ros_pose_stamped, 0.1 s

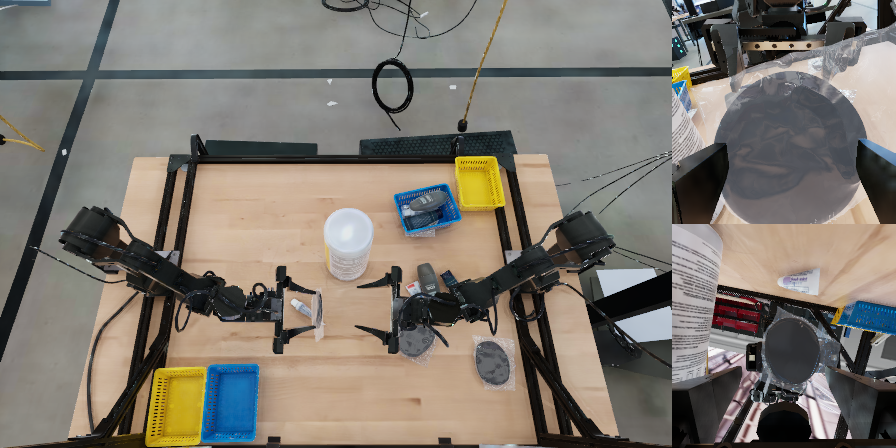R -85 -38 123, 12 97 -21, -98 8 -20, 79. L -92 65 128, 3 -98 -21, -98 2 -21, 66. Camera -280 15 1011, 41 0 -91, -1 -100 0
right_pose: {position: {x: -0.0853, y: -0.0384, z: 0.1230}, orientation: {x: -0.572, y: 0.526, z: 0.368, w: 0.511}}
right_gripper: {position: 0.0790}
left_pose: {position: {x: -0.0919, y: 0.0653, z: 0.1282}, orientation: {x: 0.495, y: -0.601, z: 0.495, w: 0.386}}
left_gripper: {position: 0.0656}

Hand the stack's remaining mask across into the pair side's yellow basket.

right_pose: {position: {x: -0.1274, y: -0.0048, z: 0.1257}, orientation: {x: -0.515, y: 0.507, z: 0.470, w: 0.507}}
right_gripper: {position: 0.0796}
left_pose: {position: {x: -0.1284, y: 0.0599, z: 0.1437}, orientation: {x: 0.496, y: -0.527, z: 0.496, w: 0.479}}
left_gripper: {position: 0.0247}
